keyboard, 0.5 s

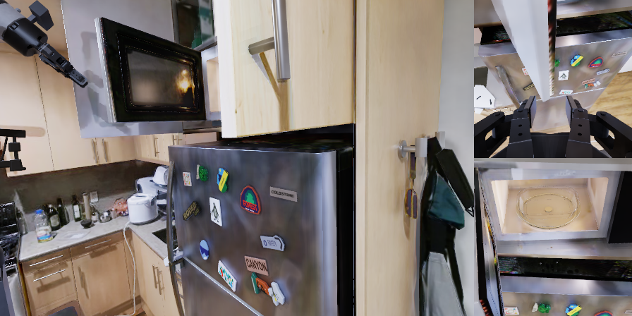R -410 -150 652, 62 70 36, 51 0 -86, 36. Camera -3, -1 13 99, 100 6 0

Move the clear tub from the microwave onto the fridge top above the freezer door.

> d54 f9 s22 e5 j6 x1
